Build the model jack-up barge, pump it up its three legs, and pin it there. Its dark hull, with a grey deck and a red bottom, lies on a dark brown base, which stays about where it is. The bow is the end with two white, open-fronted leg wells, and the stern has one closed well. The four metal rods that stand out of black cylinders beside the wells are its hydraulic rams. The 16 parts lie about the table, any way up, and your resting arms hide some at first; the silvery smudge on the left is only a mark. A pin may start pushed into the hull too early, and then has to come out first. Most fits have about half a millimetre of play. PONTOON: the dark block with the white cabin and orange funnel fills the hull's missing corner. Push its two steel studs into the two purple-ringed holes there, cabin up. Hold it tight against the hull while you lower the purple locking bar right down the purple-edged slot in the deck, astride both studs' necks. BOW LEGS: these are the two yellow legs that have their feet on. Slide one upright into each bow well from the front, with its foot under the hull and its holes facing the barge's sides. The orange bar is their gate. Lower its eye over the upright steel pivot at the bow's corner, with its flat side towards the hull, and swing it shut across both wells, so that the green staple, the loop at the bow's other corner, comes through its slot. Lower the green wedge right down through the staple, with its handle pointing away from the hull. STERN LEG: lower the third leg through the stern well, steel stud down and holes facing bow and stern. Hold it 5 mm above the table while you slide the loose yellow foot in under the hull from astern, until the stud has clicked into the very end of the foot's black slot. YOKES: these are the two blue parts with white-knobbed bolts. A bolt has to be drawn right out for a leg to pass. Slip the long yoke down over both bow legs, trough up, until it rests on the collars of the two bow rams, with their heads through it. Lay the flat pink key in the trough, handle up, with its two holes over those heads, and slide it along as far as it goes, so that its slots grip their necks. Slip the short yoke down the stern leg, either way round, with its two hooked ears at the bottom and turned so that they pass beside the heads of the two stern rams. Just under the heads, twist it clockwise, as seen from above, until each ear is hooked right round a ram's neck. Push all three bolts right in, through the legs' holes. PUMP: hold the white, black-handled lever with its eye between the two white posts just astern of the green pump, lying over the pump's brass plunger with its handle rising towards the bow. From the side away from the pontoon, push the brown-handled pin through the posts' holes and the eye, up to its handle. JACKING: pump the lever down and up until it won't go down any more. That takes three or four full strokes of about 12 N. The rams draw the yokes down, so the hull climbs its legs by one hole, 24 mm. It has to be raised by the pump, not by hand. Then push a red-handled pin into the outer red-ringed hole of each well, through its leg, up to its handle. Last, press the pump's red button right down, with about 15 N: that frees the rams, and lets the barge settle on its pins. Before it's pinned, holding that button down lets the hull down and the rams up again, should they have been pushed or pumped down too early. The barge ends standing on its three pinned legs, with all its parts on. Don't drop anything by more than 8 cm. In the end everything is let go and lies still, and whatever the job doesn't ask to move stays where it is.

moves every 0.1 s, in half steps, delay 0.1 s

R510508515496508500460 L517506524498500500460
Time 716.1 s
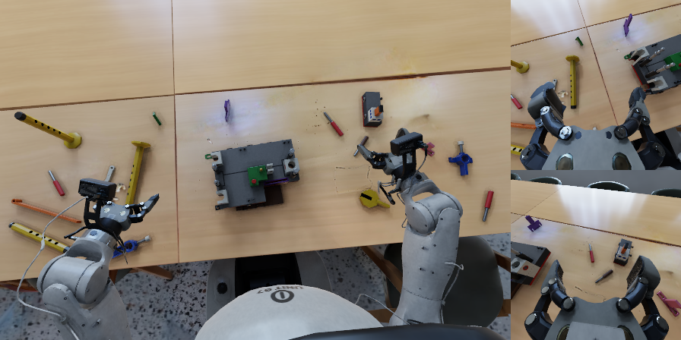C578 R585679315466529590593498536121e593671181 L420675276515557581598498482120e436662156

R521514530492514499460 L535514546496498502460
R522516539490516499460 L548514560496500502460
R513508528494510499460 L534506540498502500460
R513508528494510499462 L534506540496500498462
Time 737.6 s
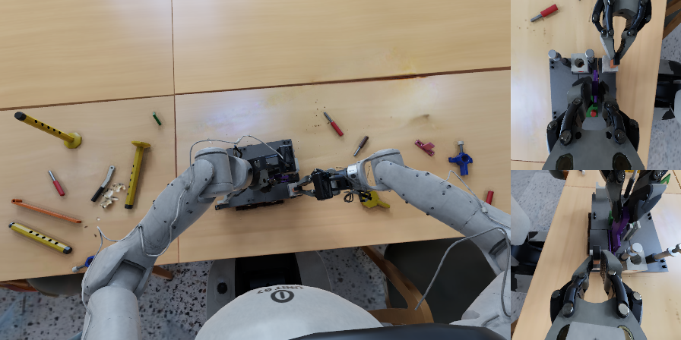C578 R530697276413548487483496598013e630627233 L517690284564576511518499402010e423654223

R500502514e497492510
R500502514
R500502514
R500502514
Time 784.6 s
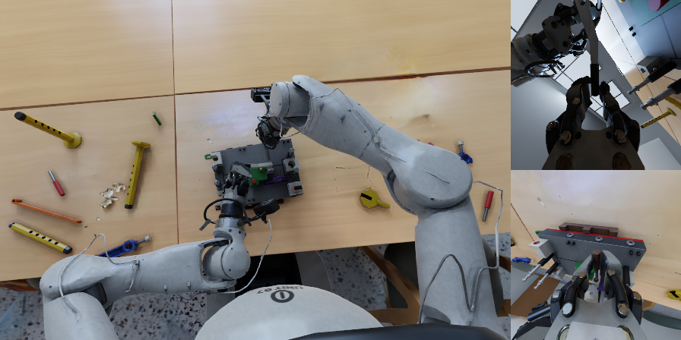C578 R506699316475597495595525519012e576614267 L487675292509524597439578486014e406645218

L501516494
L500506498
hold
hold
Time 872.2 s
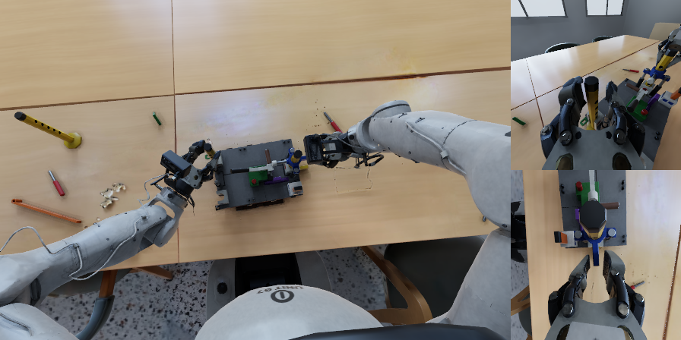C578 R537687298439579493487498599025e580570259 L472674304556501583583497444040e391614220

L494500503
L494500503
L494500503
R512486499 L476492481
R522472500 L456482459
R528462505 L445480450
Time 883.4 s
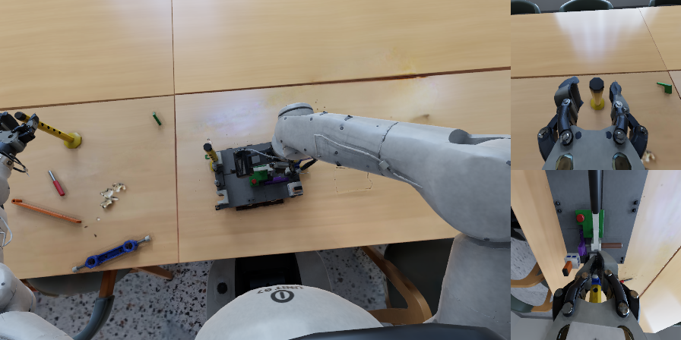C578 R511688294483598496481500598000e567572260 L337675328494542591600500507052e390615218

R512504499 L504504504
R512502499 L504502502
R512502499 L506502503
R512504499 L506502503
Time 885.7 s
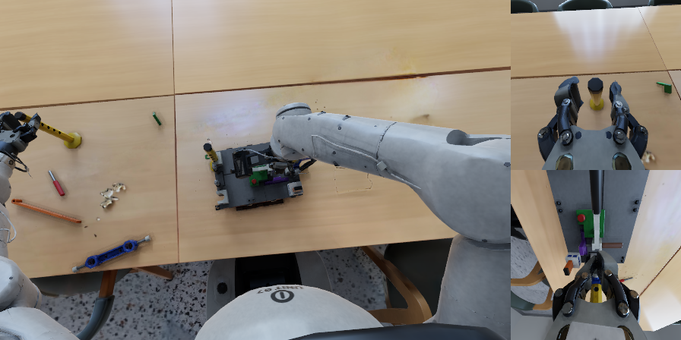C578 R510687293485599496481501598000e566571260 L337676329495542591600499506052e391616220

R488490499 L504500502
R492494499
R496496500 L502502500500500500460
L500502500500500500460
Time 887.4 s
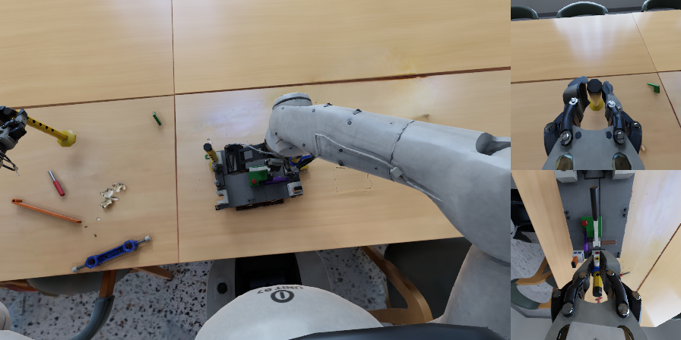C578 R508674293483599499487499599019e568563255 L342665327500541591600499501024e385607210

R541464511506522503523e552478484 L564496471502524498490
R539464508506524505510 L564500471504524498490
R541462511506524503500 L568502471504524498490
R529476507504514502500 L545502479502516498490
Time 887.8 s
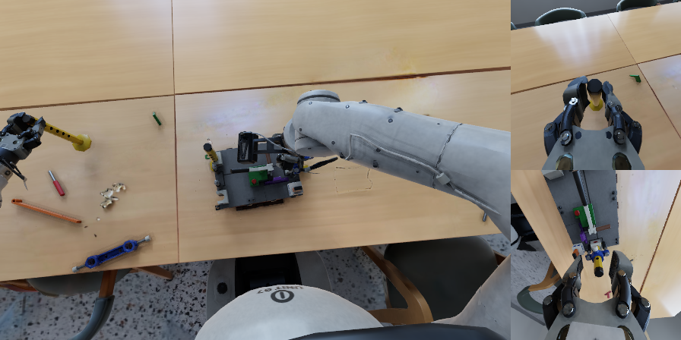C578 R516666295482598506504494600050e577558251 L356665321516539591599499483024e382604203

R529482509504516502500 L545502479502516498490
R539480510506520503500 L557502474502522500490
R547476511506524503500 L568506467502524498490
R531484508504516502500e536496488 L543502479502514498490
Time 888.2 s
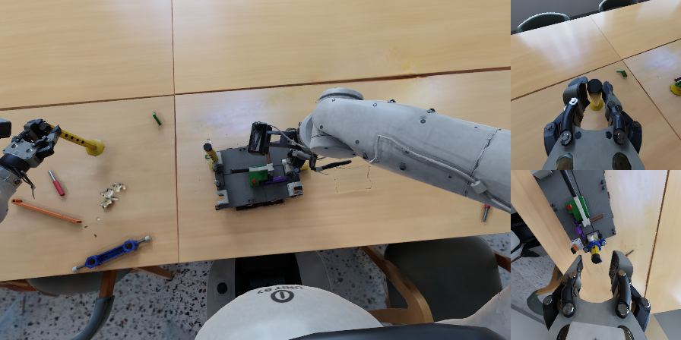C578 R522662297481597512517491598050e583554247 L367666316529538588595499469024e381603199

R534490506504516502500e537500490 L543504477502516498490
R540492506506520503500 L557502472502522500490
R547492507506522503500 L568506467502524498490
R532496506504514502500 L543502479502516498490
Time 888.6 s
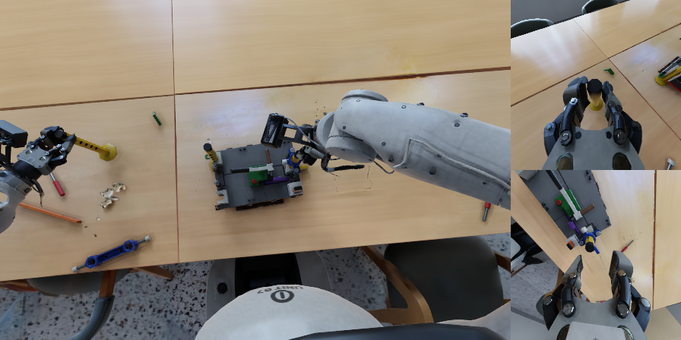C578 R530659299482597518530488595050e590553244 L378667311541536584590500456024e381603196

R536504506504516502500 L543502479500514498490
R547510509504520504500 L555502472502518498490
R557512508504524504500e547510489 L568500467502522498490
R540508506504516502500e535510494 L543502477500514498490
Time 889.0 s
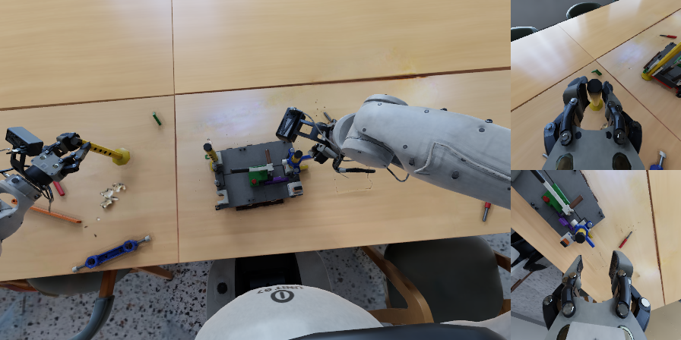C578 R538660301482596523543486589050e595553242 L389667306552534578583500445024e381602194

R538514502504514502500 L543500479500514498490
R550520506506520503500 L555500472502520498490
R560528507504524502500 L568500465502522498490
R540518502502516500500 L545502477500514498490
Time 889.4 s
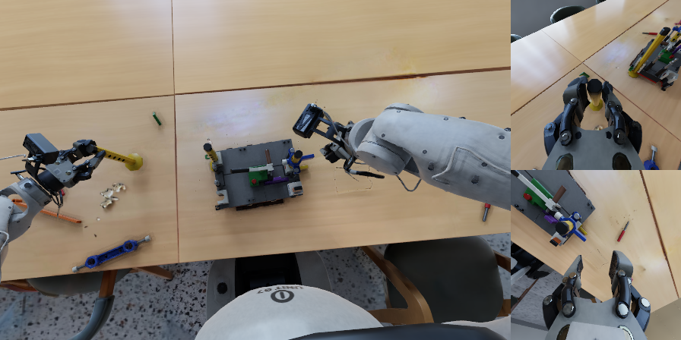C578 R547663302484594529555484582050e602555240 L400667300562533571576500435024e380602193

R540518504504516502500e531516495 L545500477500514498490
R549522508506520503500e541522493 L555500472500518498490
R560530505506522503500 L568500465500520498490
R536524500502514502500 L543500477500514498490
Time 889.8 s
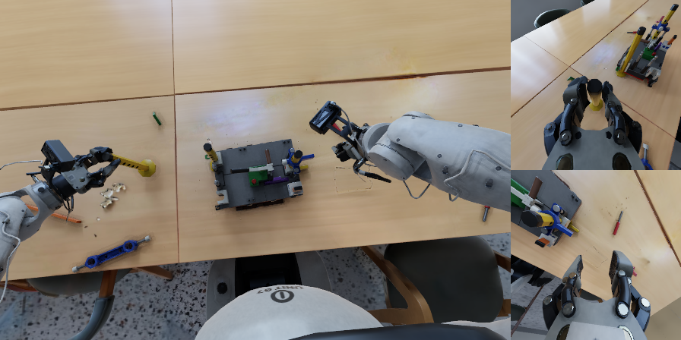C578 R556667304487593535565482573050e608558239 L410668295570533563567500426024e380601191

R538522500502516502500 L543498477500514498490
R550524506504520504500 L555500472500518498490
R560532503504524504500 L570500466500522496490
R540520502504516502500 L545500479500514498490
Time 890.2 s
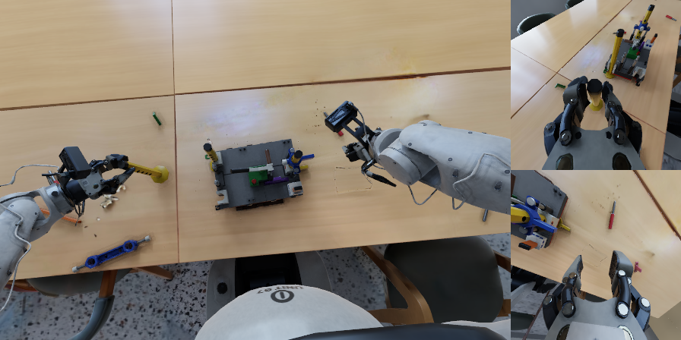C578 R565671305490592538575481564050e613560238 L421668289577532555558500419024e380601191

R538520500504514502500 L547502477500514500490
R550526506504520502500 L558504470500520500490
R562530505504524502500 L568502465500522500490
R540522502504516502500e529526493 L547500479500514498490
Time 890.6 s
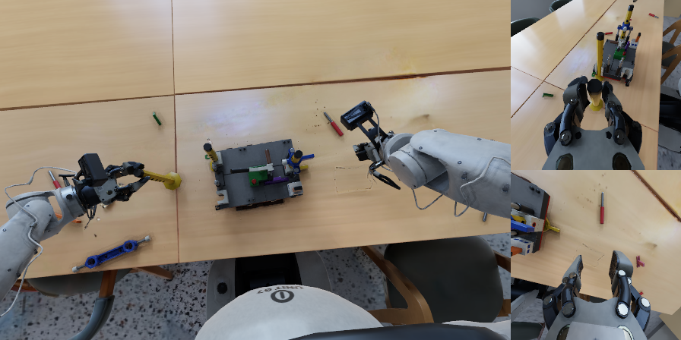C578 R574675306494590543583481553050e617564236 L431669283583532545548500412024e380601191

R540522502504516502500e531530491 L547504477498514502490
R548526505504520502500 L556508470497518506490
R558530504504524502500 L570506466497524508490
R540522502502516502500 L547500479498516504490
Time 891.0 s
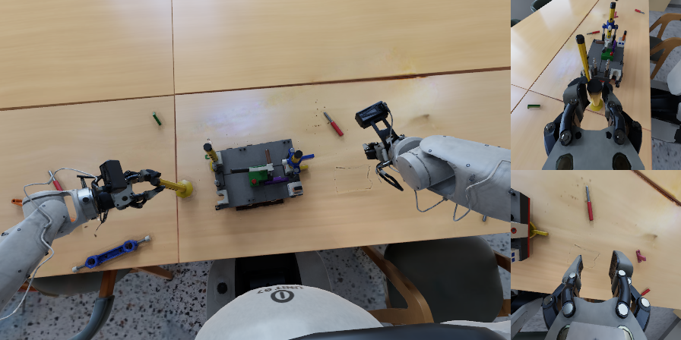C578 R584679308498589546589480541050e623569235 L441670277587535535537499407024e380602192

R540522502504516502500 L547498479498514504490e500510502
R552524506506520503500 L555506472497518508490e502512504
R562532503504524502500 L568508463497522508490
R542522503502516502500 L547504475498516504490
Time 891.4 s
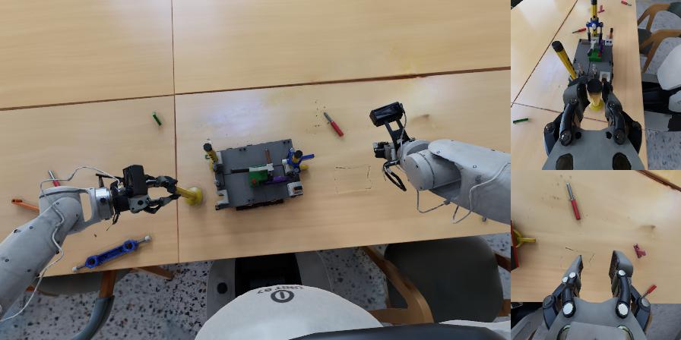C578 R593683309503587549594481528050e626573233 L452672272589540523526499403024e380603193

R542524503502518502500e523532489 L550506487498510502490
R554528506506522503500e528540485 L561514497500508502490
R562532505506524505500 L577514497500508500490
R538520502504514502500 L547510495
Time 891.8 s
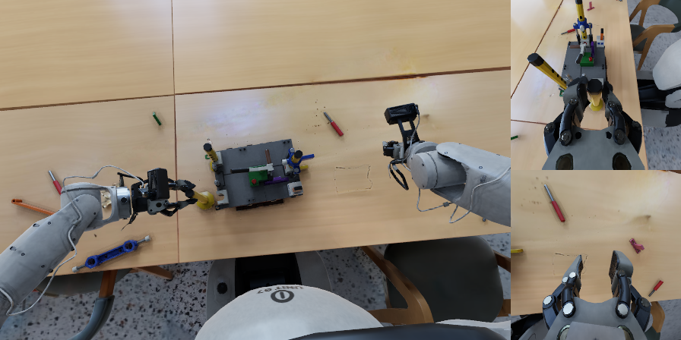C578 R602687311508586551597482515050e631579231 L463674270589542517519499402024e381605197

R544522503504518502500 L517502496
R558528504506524503500
R566530503504526502500
R564528505506528505500
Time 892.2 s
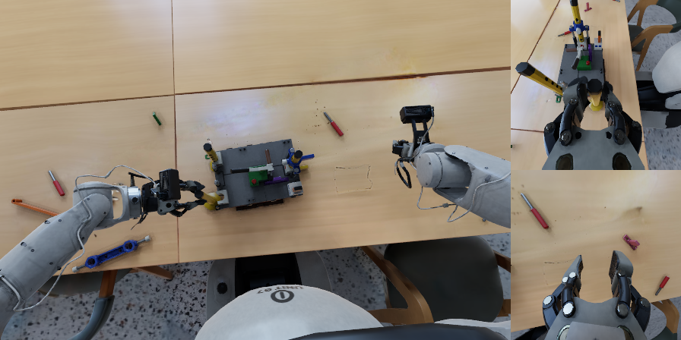C578 R612692312514584552599484500050e634584229 L467674269590542515517498402024e381606199

R568526508508532505500
R546522501504522502500
R544520501504524502500e511532491
R554520504508532505500
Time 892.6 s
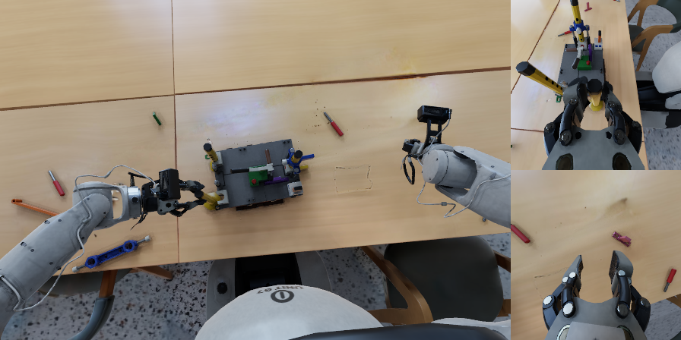C578 R623695313521582553597487481050e636590227 L467674269590542515518498402024e381606199

R566524503509538505500
R564524503508536505500
R560522503508532505500
R552518502506528505500
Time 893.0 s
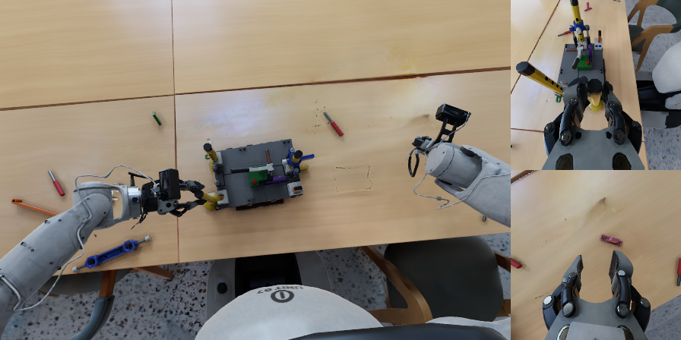C578 R635699315531580551590493457050e638596226 L467674269590542515518498402024e382606199

R542516499504524502500
R526510499502514500500
R520510498502510500500
R522508500502512500500
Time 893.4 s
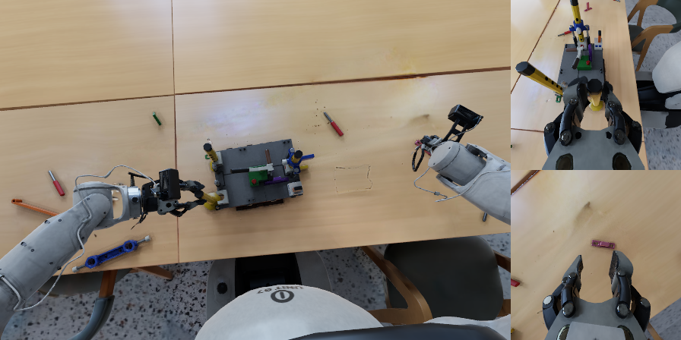C578 R641701315536579549583497445050e638599227 L467674269590542515518498402024e382606199

R522508498502512500500
R518506498502508500500 Le501490506
R516506498502508500500 Le501490508
R516506500502508500500
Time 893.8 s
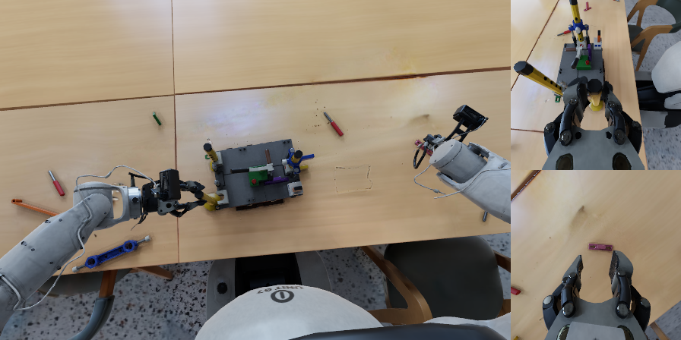C578 R645702316538579548579498439050e638600228 L467675269590542515517498402024e382605200

R516508498502506500500
R516506500500506500500
R512506497500506500500e495494509
R506502499
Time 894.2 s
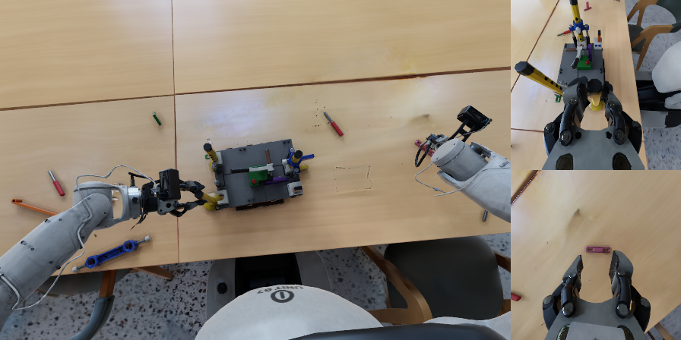C578 R647703316540579547576500435050e637600228 L467675269589542515517498402024e382604200

R506502499
R504500500
R504500498
R502502496
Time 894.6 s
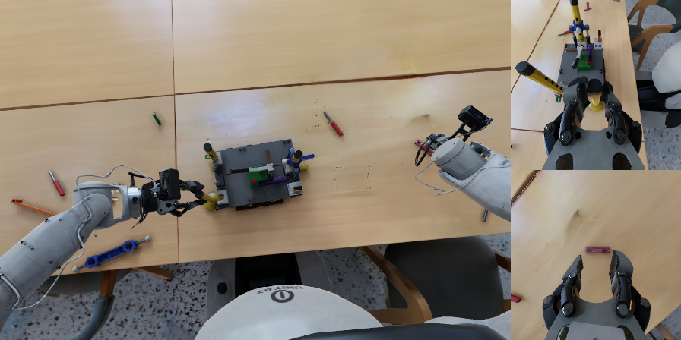C578 R648703316540579547576500435050e636600230 L467674269590542515517498402024e382604200

R502502496
R502502496
R502502498
R502502498
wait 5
R504528500 L506500501
R506552501500502500500 L512502501500500502490
R506544499 L510502499
R504536500 L510500499
R504532504500502500500 L510502501
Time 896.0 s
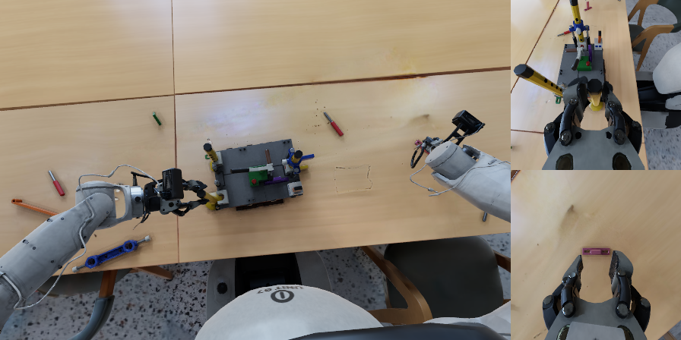C578 R649711316541579546575500434050e634602234 L468675270589543515518498402024e382605201

R504534502 L512502499
R502520502 L508502499
R502516504 L506502499498500502490
R501514506 L504502498
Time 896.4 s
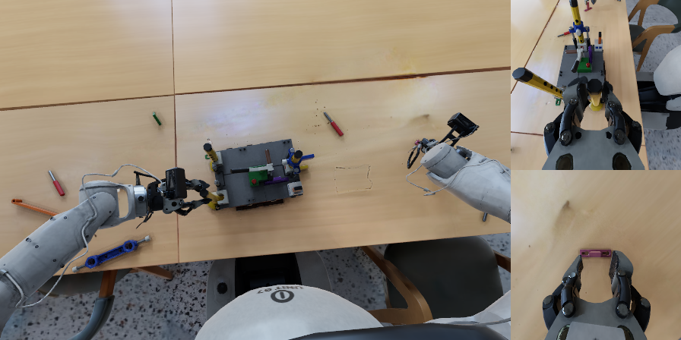C578 R650716316542579546575499433050e632605237 L470675270589543515518498402024e382605202

R502514504 L504500498
R502512504 L504500498
R502512504 L504500498
R500506502500500500460 L506502499
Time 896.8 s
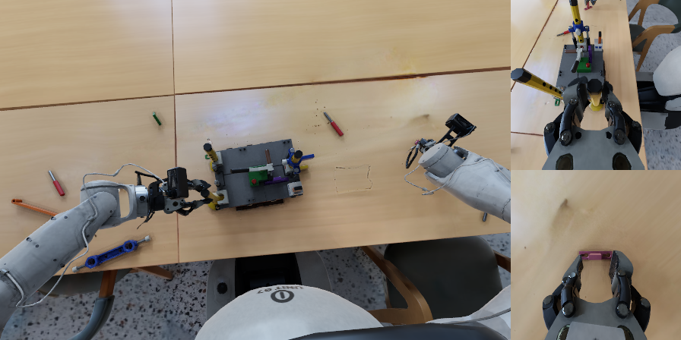C578 R650719317542579546575499433050e631607239 L471675270589543515518498402024e382605202

R500502502500500500460 L508502501
R500500502500500500461 L508502499
R498500502500500500478 L508502499500502502490
R498498502502500500478 L506502499
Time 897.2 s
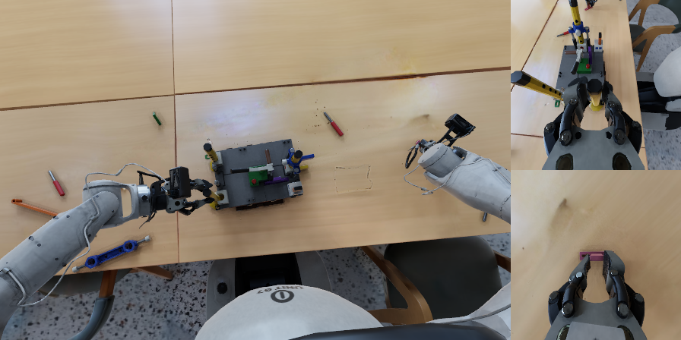C578 R650719317542579545575499433023e631607239 L472675270589543515518498402024e382605203

R498498502502500500478
hold
hold
hold
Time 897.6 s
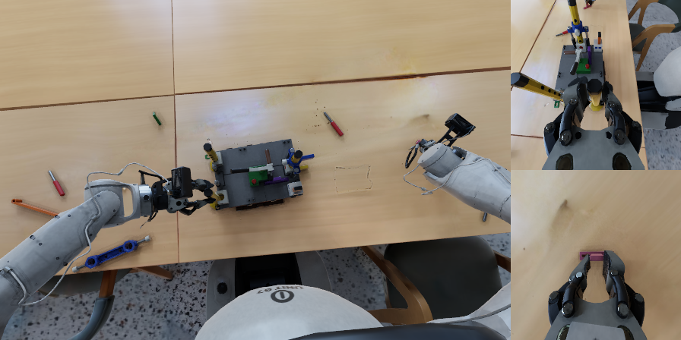C578 R650719318542578546575499433023e631607239 L473675270589544515517498402024e382605203

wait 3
L502500500
L504500500
L504500500
L504500502
L504500502502498500490
L506500503
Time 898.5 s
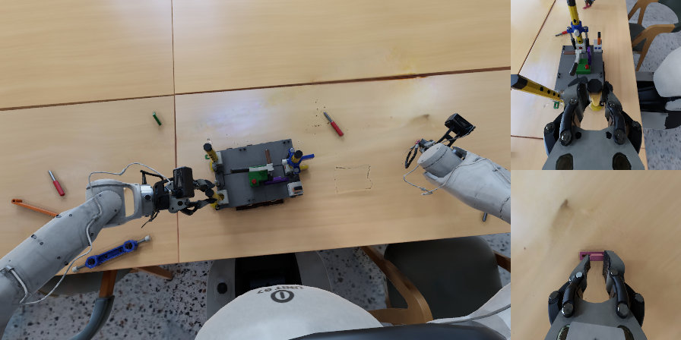C578 R650719318542578546575499433023e631607239 L473675270589544515517498402024e382605203

L506502501
L506502503
L510502503500498498490
L510502503
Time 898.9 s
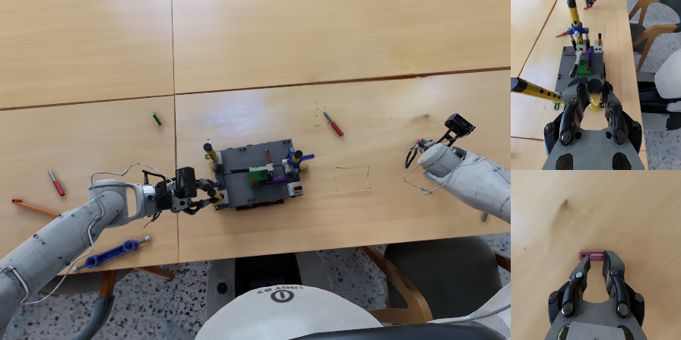C578 R650719318542578546575499433023e631607239 L475675271589544515518498402024e383606204

L508502501
L506502501500500498490
L504502500
L504502498500500498490
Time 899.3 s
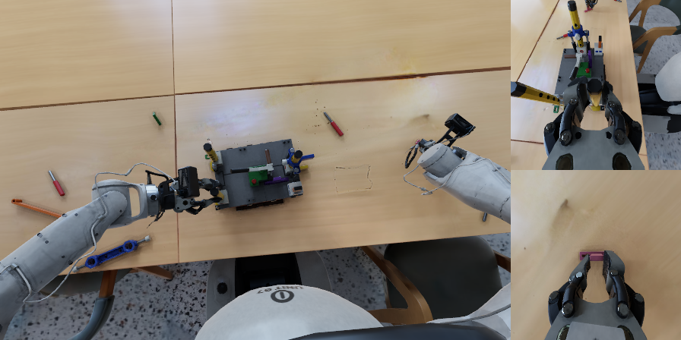C578 R650719318542578546575499433023e631607239 L477675271589543516518498402024e383606205

hold
hold
hold
hold
hold
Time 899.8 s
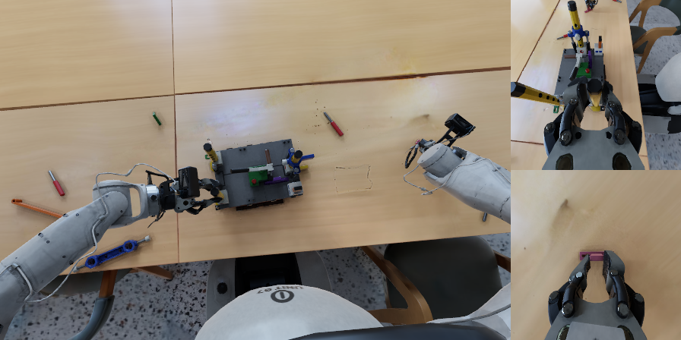C578 R650719318542578546575499433023e631607239 L477675271589542516518499402024e383606205

hold
L500500500500500500519
L500500500500500500519
L498500500500500500517
hold
